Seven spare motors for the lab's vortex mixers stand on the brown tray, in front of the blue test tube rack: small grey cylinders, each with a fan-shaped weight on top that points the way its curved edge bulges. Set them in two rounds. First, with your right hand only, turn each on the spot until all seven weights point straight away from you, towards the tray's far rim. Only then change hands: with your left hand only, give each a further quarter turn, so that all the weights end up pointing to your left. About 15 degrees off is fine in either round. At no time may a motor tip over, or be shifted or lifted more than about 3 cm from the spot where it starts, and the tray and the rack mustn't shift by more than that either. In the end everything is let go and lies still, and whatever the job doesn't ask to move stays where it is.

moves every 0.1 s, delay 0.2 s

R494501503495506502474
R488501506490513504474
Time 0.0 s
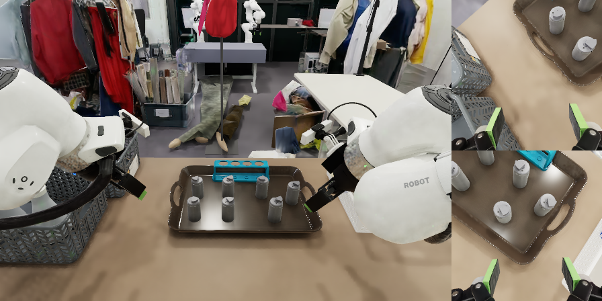C530 R557606373481586547578484560086e602494252 L445601376521585548584509447085e395497249

R479501512488516503478
R476502514489516503488
R477505513490515502500
R479505512490515502500
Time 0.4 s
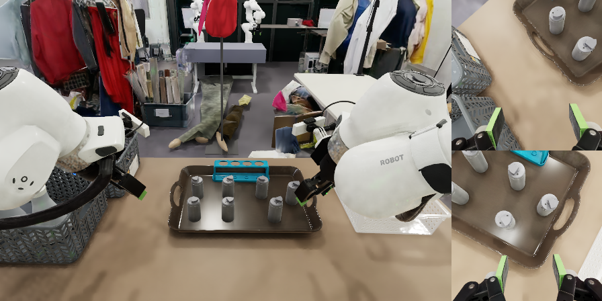C530 R551607376485591538589496546062e599495257 L445601376521585548584509447085e395497249

R482505511489516501500
R483505510490516501500
R490503507494510500500
R492502505495509500500
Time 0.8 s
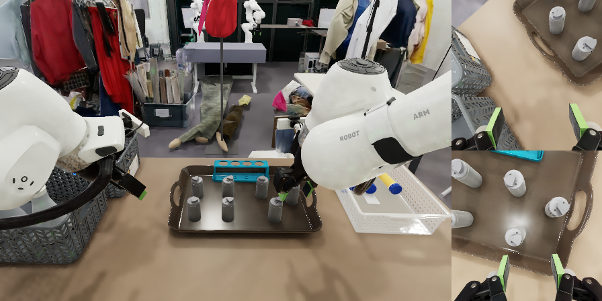C530 R542609380489596527597504524060e595496267 L445601376521585548584509447085e395497249

R493503503493512500500
R492503505494510500500
R493503506495509500500
R494502503495511499500
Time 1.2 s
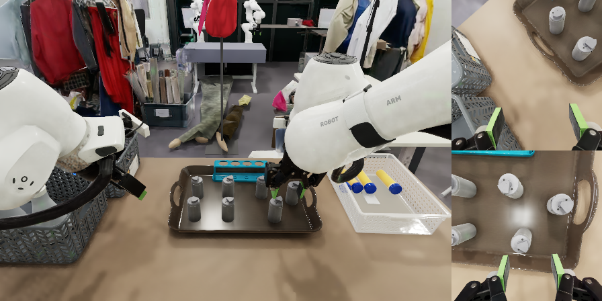C530 R539611382492598519599506508060e593498273 L445601376521585548584509447085e395497249

R493501503493511499500
R493502504492513498500
R495503504491516498500
R495502503491517498500
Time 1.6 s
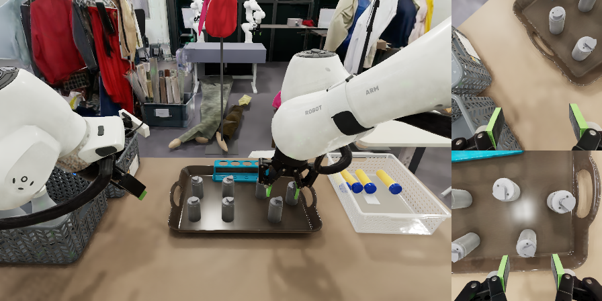C530 R536612383495599512599506491060e592500280 L445601376521585548584509447085e395497249

R497500503492517497500
R499500501495509498500
hold
hold
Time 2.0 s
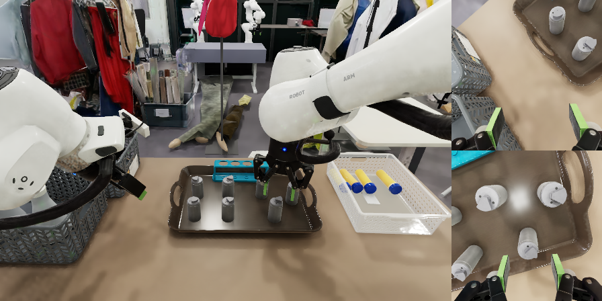C530 R535613384500600500595500468060e590502286 L445601376521585548584509447085e395497249

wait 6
R500508501
R500514501
R499518501501500500500
R499514502
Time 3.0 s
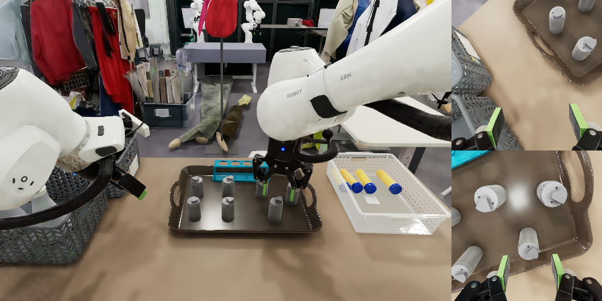C530 R535614384500600500595500468060e589503287 L445601376521585548584509447085e395497249

R499509501
R500507501
R499508502
R499506501
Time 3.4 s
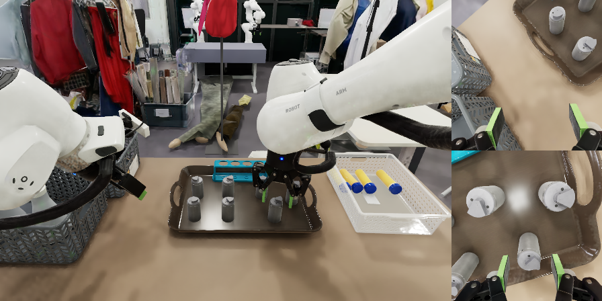C530 R535619384500600500595500468060e589504289 L445601376521585548584509447085e395497249

R499505501500501500460
R500504501500501500460
R500503501500500500460
R499502501500500500460
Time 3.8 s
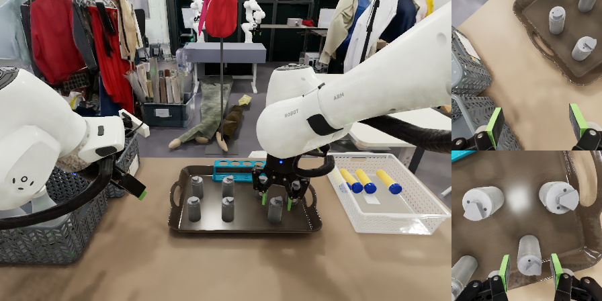C530 R535621384500600500594500467052e588505290 L445601376521585548584509447085e395497249

R499499501500500500463
R499497500500500500466
R499497500500477500466
R500498500500455500466
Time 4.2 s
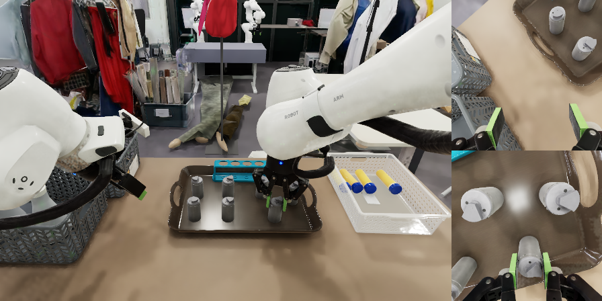C530 R535622384500600501594500467035e588505290 L445601376521585548584509447085e395497249

R500499500500449501490
R501499501500449501490
R500499500500449500490
R500499500499449500490
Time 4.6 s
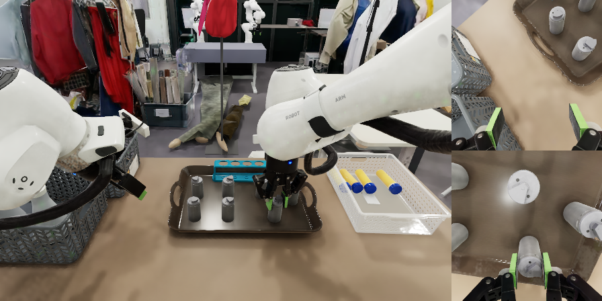C530 R535621384500600501595500530035e589504290 L445601376521585548584509447085e395497249

R501499500499449500490
R500499501499449501490
R499500501500471501490
R499500501500494501490
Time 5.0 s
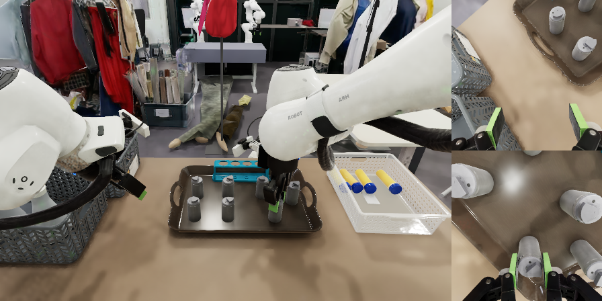C530 R535621384500600500547500588035e590504290 L445601376521585548584509447085e395497249

hold
hold
hold
hold
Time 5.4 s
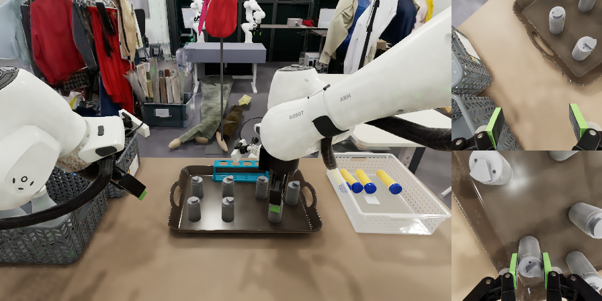C530 R535621384499600500533500595035e591504291 L445601376521585548584509447085e395497249

R500500500500500500520
R500501500500500500520
R500491500499509500520
R500481500499517500512
R498477499499519499500
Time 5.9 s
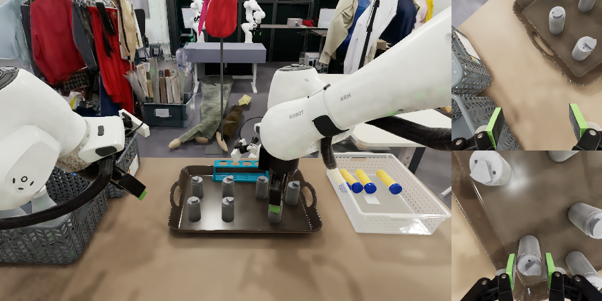C530 R535621384499600500535500594047e591504290 L445601376521585548584509447085e395497249

R495481498500519499500
R480491499500519500500
R469495500500519500500
R475499500499511500500
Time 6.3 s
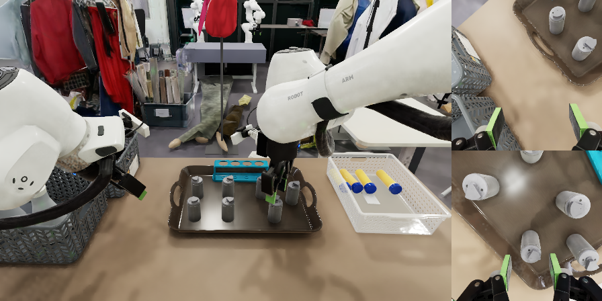C530 R533613384499600500560500580054e590503288 L445601376521585548584509447085e395497249

R479502502500512499500
R478501503500518500500
R469502500500519499500
R472502500500518499500
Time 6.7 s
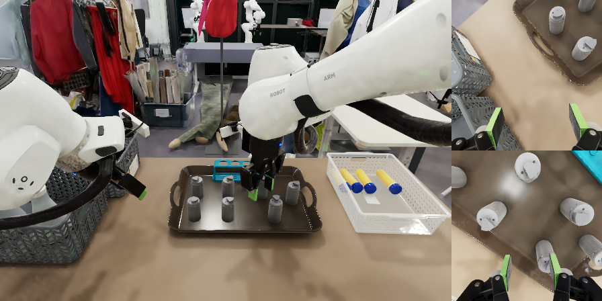C530 R522612384499600500577501564054e587505291 L445601376521585548584509447085e395497249

R488501503500511499500
R489501501500511500500
R487501501500515500500
R485502500500511500500
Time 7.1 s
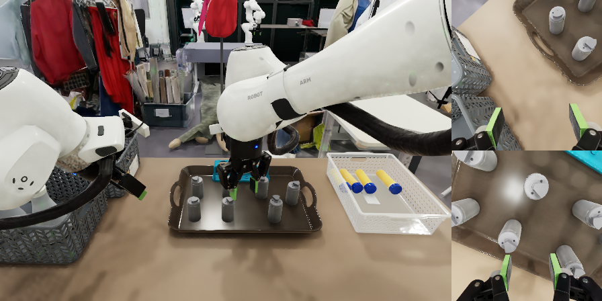C530 R513612384499600500589501545054e583508295 L445601376521585548584509447085e395497249

R489502500499510499500
R493501502500512499500
R492501501500511499500
R494502500500507500500
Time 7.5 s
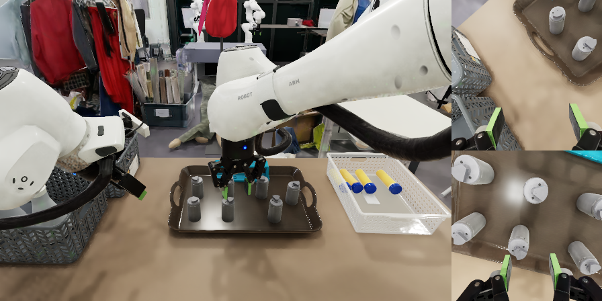C530 R508613384499600500596501528054e581510296 L445601376521585548584509447085e395497249

R495501501500510500500
R494501501500514500500
R492502499500512499500
R495502499500514499500
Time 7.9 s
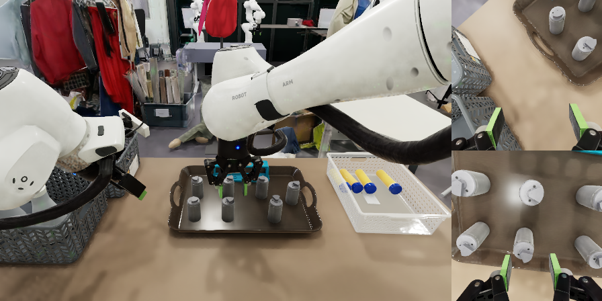C530 R506613385499600500599501513054e580511297 L445601376521585548584509447085e395497249

R497501501500518500500
R498501501500511500500
R498501500
hold
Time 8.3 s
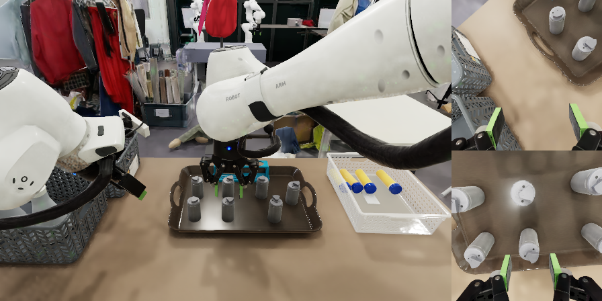C530 R504613384500600500600500491054e578512297 L445601376521585548584509447085e395497249

hold
hold
hold
hold
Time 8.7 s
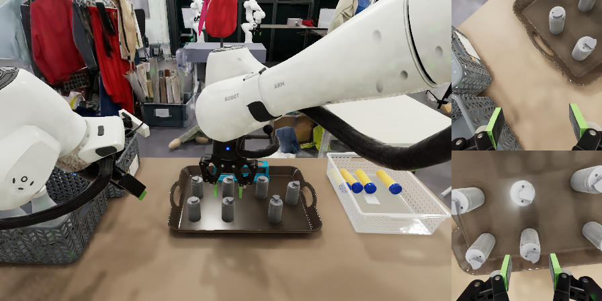C530 R503613384500600500599500490054e578512297 L445601376521585548584509447085e395497249

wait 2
R500508500
R501515499
R501517500
R501512500
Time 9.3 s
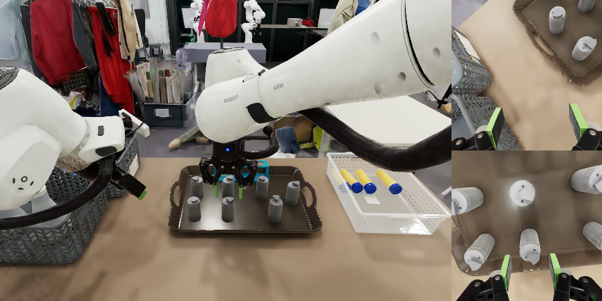C530 R503615384500600500599500490054e577512298 L445601376521585548584509447085e395497249

R500507500
R500508500
R500509501
R501506501
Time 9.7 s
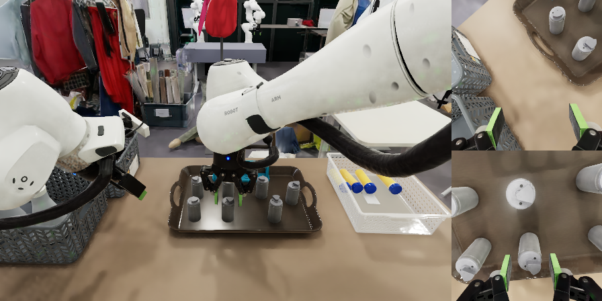C530 R504620384500600500600500490054e577513299 L445601376521585548584509447085e395497249

R501503500500500500460
R501502500500500499460
R500501500500500499460
R500498500500500500460
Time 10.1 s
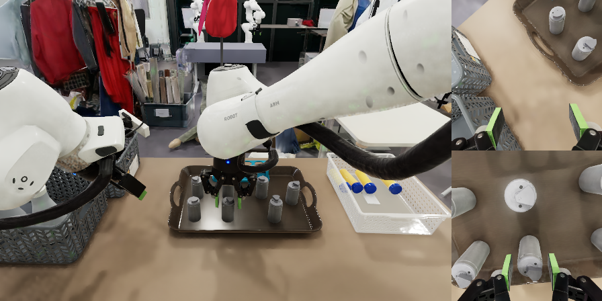C530 R504622384500600500600500490046e576514299 L445601376521585548584509447085e395497249

R500497500500479500466
R501498500500458500466
R501498500500453500466
R501499501500453501490
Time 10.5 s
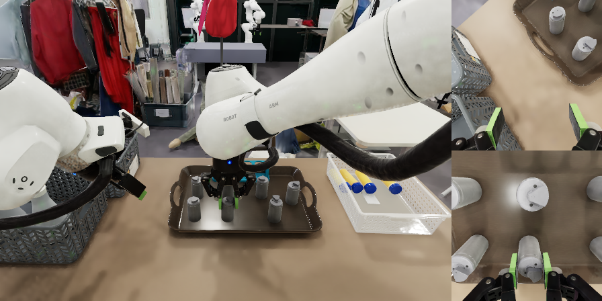C530 R503622384501600499599499513035e577514300 L445601376521585548584509447085e395497249

R500500500500452501490
R501500501500453501490
R501500501501453500490
R500499501501452500490
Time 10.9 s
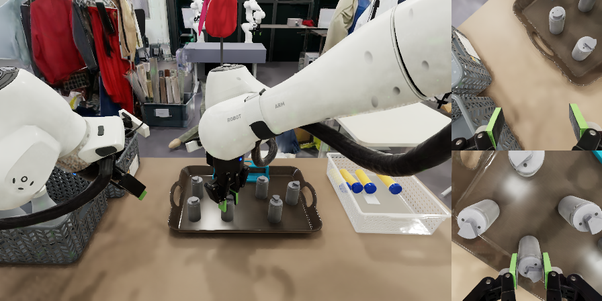C530 R504622384500600499566500575035e579514301 L445601376521585548584509447085e395497249

R500499500500452501490
R500499500500453501490
R501499501500453501490
R500500499500452500490
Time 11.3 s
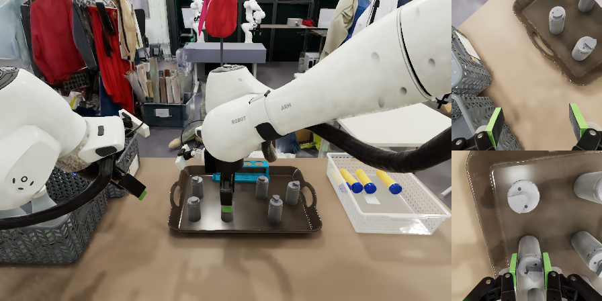C530 R504622384500600500499500600035e581514302 L445601376521585548584509447085e395497249

R500499500500473500490
R501499501500495500490
hold
hold
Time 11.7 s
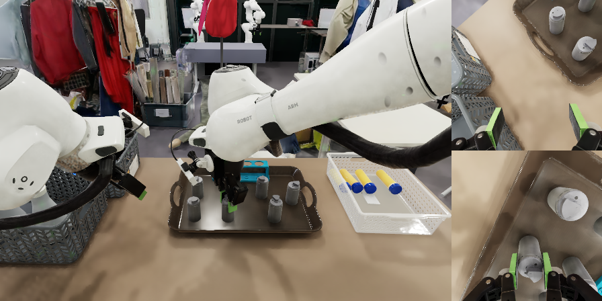C530 R504622384500600500451500587035e583515303 L445601376521585548584509447085e395497249

hold
hold
hold
hold
hold
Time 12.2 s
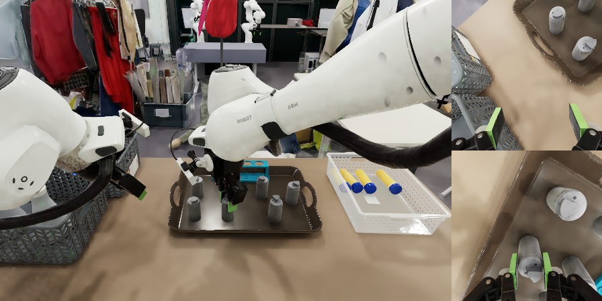C530 R504622384500600500451500587035e583515303 L445601376521585548584509447085e395497249

R500500500500500500520
R500501500500500500520
R500491500500508500520
R500480500500517500512
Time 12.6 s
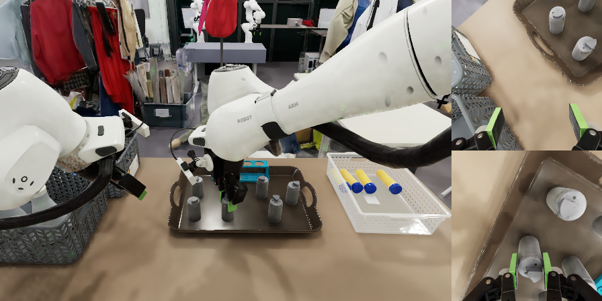C530 R504621384500600500451500587039e583514303 L445601376521585548584509447085e395497249

R498475499500520500500
R496480498500519500500
R484492499500519500500
R474496500500520500500
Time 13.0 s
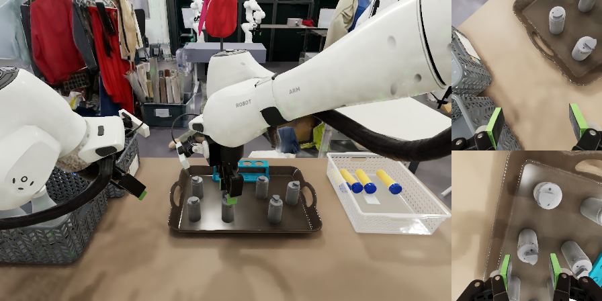C530 R503614385500600500473500596054e583513301 L445601376521585548584509447085e395497249

R468499500500520500500
R473501502500519499500
R487502503500510499500
R488501502500510500500
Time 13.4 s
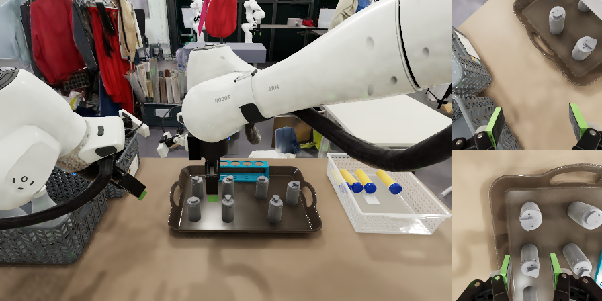C530 R493612384500600501502499600054e578516302 L445601376521585548584509447085e395497249

R487501501500514500500
R486501500500512500500
R488502499499511500500
R492501501500512500500
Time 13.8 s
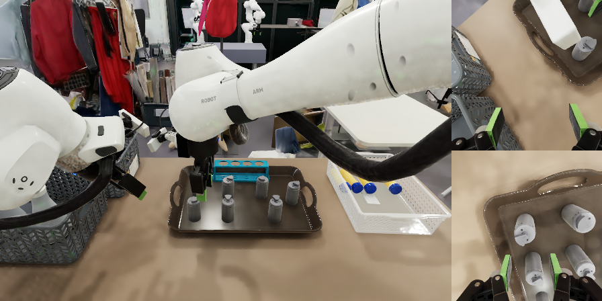C530 R488612385500600501520499598054e574519304 L445601376521585548584509447085e395497249

R492501500500511500500
R493502500500507500500
R494501501500510500500
R494501501500514500500
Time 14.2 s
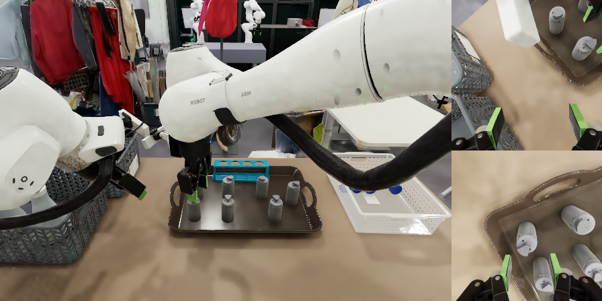C530 R484613384500600501535499594054e571521305 L445601376521585548584509447085e395497249

R492501499500512500500
R494502499499514500500
R497501501499518500500
R498501500500534500500
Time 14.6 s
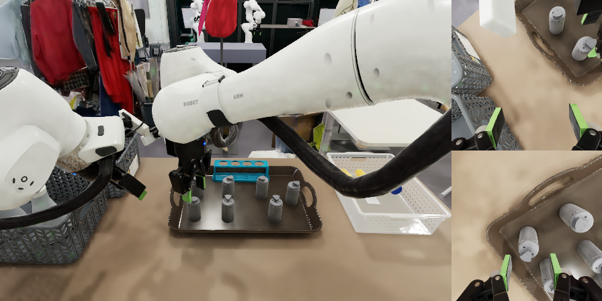C530 R482613385500600501552499585054e569523305 L445601376521585548584509447085e395497249

R497501498500548500500
R499500499500552500500
R499499500500552500500
R500499499500553500500
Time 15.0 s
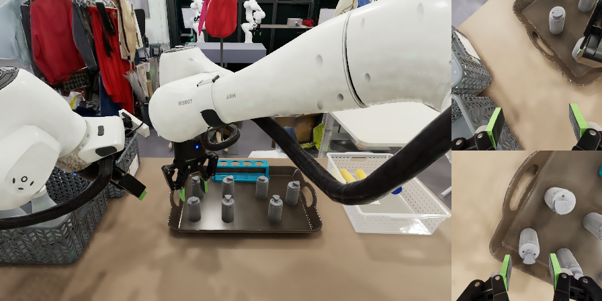C530 R481613385501600500590500544054e566524304 L445601376521585548584509447085e395497249

R499500498500553500500
R500500499500552500500
R500500499500552500500
R499500499500530500500
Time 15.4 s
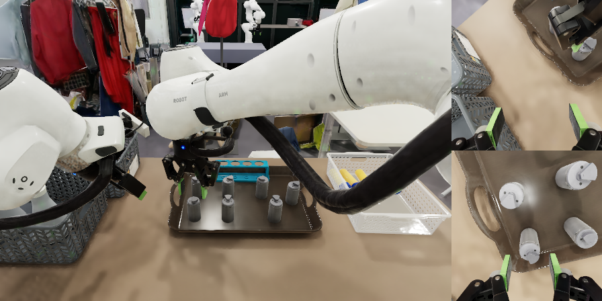C530 R481613385500600499594499465054e564524302 L445601376521585548584509447085e395497249

R499500499501507500500
hold
hold
hold
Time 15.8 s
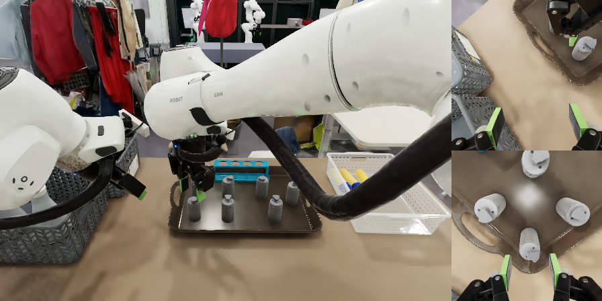C530 R481613385501600500575499434054e563523301 L445601376521585548584509447085e395497249

hold
hold
hold
hold
hold
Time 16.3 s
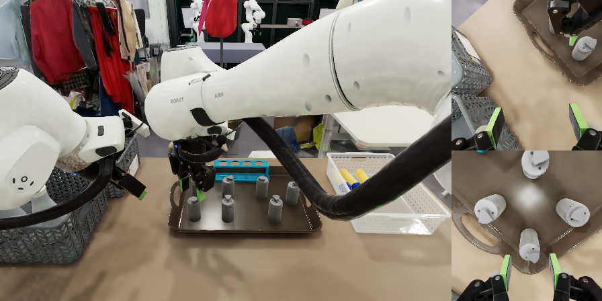C530 R481613385500600500575500434054e563523301 L445601376521585548584509447085e395497249

R499508499
R499514499
R499517500
R499512501
R500508501
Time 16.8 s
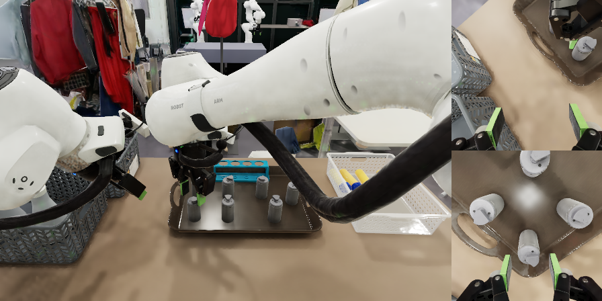C530 R481617384500600500575500434054e563523301 L445601376521585548584509447085e395497249

R499507500
R499509500
R499506500
R500504501500500500460
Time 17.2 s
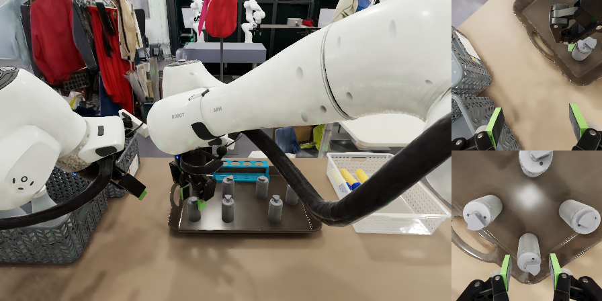C530 R481620384500600500575500434054e562524301 L445601376521585548584509447085e395497249

R500503501500500500460
R499501501500500500460
R499499501500500500460
R499498500500478500466
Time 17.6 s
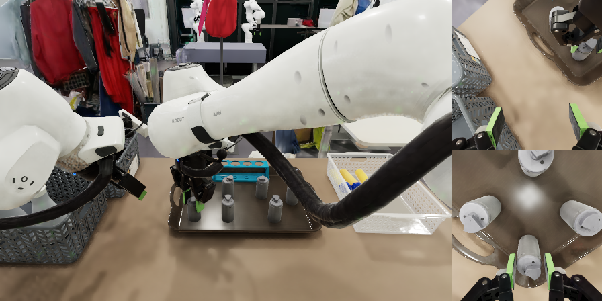C530 R481622384500600500575500434038e562525301 L445601376521585548584509447085e395497249

R499498500500457500466
R500499501500451500466
R502500502500451500490
R500500501500451500490
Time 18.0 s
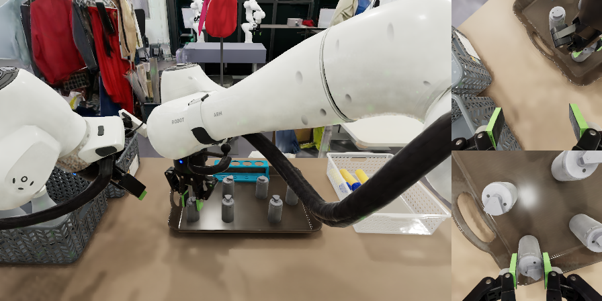C530 R481621384500600500596500471035e563525302 L445601376521585548584509447085e395497249

R499500501500451500490
R500499502500451500490
R500500502500452500490
R500499502500452500490
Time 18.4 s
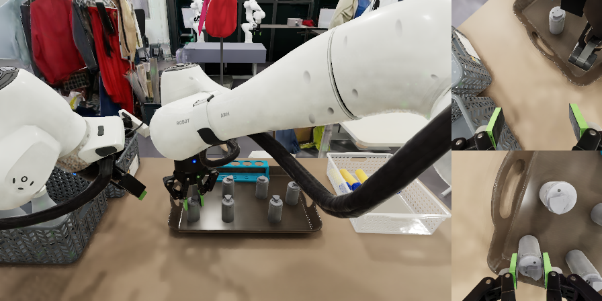C530 R481621384500600500590500544035e565525304 L445601376521585548584509447085e395497249

R499500501500451500490
R500500501500451500490
R500500502500451500490
R500499502500451500490
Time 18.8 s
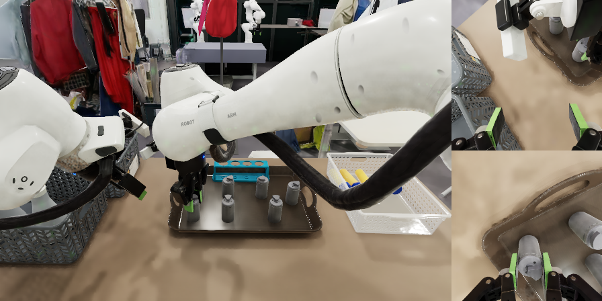C530 R481621384500600500536500593035e567525306 L445601376521585548584509447085e395497249

R500499501499452500490
R500499501499473500490
R500499502500494501490
R499499502
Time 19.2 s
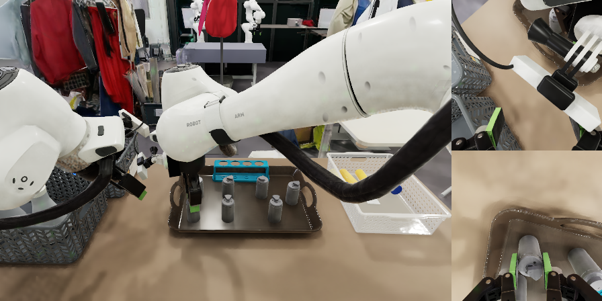C530 R481622384500600500469500595035e569525308 L445601376521585548584509447085e395497249

hold
R501498501
R501498501
hold
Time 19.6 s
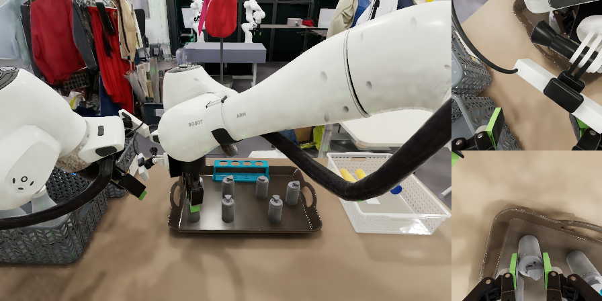C530 R481622384499600500467500594035e570525308 L445601376521585548584509447085e395497249

hold
hold
hold
R500501500500500500520
R500501500500500500520
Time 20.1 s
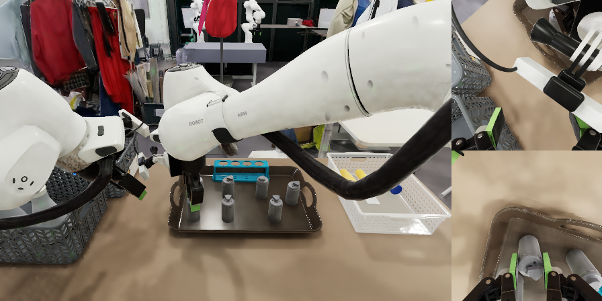C530 R481621384500600500467500594035e570525308 L445601376521585548584509447085e395497249

R500491500499500501520
R499480500499499502512
R500476501498499503500
R500481502498500503500
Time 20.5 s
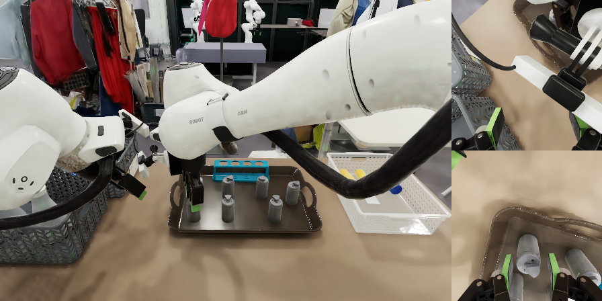C530 R481619385499600500467499594053e571525308 L445601376521585548584509447085e395497249

R500492518498500503500
R500497530498499503500
R499500531498499502500
R498502525498499502500
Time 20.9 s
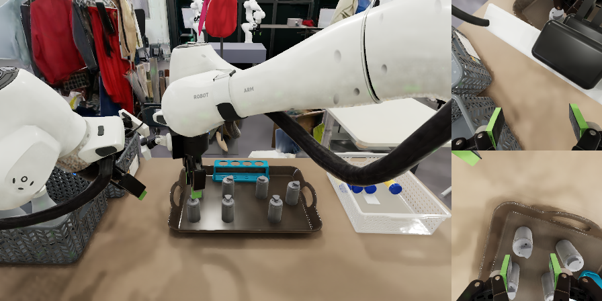C530 R481612389495600499467500594054e572525308 L445601376521585548584509447085e395497249

R497500519
R498501517499500502500
R498503512
R498502509499499502500
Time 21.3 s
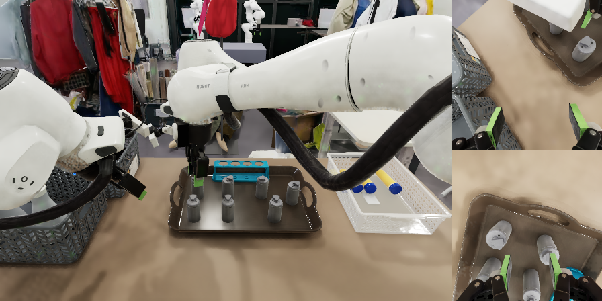C530 R481612399492600497466500594054e570533314 L445601376521585548584509447085e395497249

R499501508
R499502509
R498502508499500501500
R498502507
